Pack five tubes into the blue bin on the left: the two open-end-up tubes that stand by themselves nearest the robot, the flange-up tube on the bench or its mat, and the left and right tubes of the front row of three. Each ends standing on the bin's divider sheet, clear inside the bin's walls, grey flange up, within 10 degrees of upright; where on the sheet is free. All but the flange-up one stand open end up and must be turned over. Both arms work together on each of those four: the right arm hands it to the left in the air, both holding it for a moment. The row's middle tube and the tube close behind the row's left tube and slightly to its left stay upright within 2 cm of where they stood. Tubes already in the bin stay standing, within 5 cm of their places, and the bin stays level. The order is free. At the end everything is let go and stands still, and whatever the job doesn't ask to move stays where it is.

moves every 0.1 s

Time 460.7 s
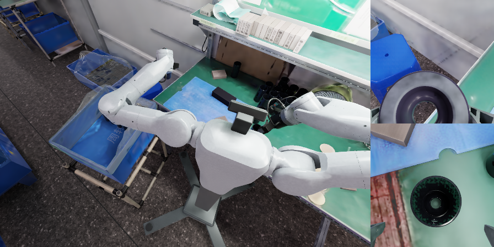C556 R598682365479594528581500559077e639586283 L471672464491570571600505508051e429639357

L430509488504482499490
L430510484503482500490
L431513480502482500490e498523467
L432514476502481499490e499518466
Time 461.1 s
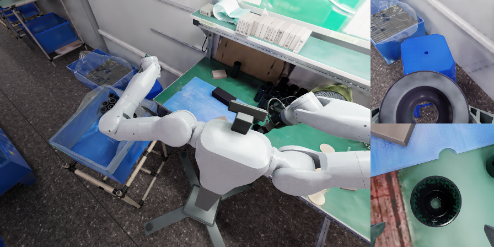C556 R598682365479594528581500559077e639586283 L440676457471566569593504536051e429653343

L431515472502481499490
L433517469501481499490
L435518466500480498490
L437518463499480498490
